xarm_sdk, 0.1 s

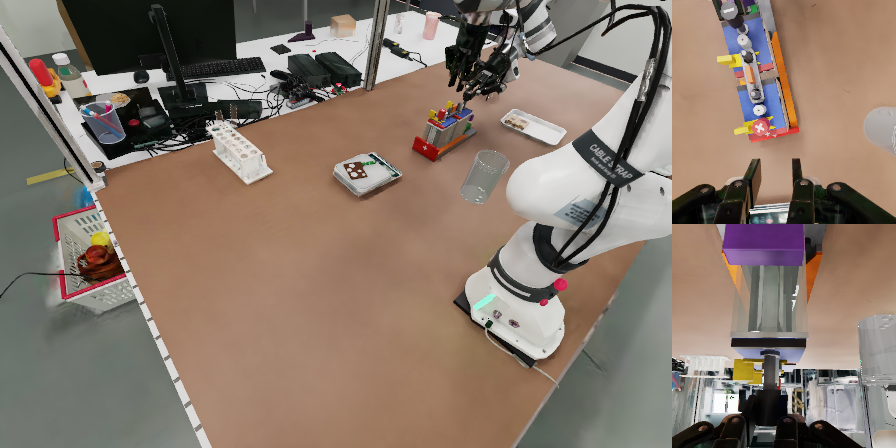R 502 5 179, -7 90 -43, -100 -8 -1, 21. L 466 195 272, 0 -11 -99, -99 14 -2, 30. Camera 4 1103 672, 47 -47 -75, -64 -76 8
right.set_servo_cartesian([502.4, 4.7, 179.4, -179.0, 64.7, -84.7])
right.set_gripper_position(205)
left.set_servo_cartesian([466.5, 194.6, 272.1, -178.9, -6.5, -98.0])
left.set_gripper_position(286)

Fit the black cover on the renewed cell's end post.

right.set_servo_cartesian([503.9, 6.4, 169.2, -179.2, 64.9, -85.1])
right.set_gripper_position(0)
left.set_servo_cartesian([466.4, 194.7, 272.2, -178.9, -6.6, -98.1])
left.set_gripper_position(285)
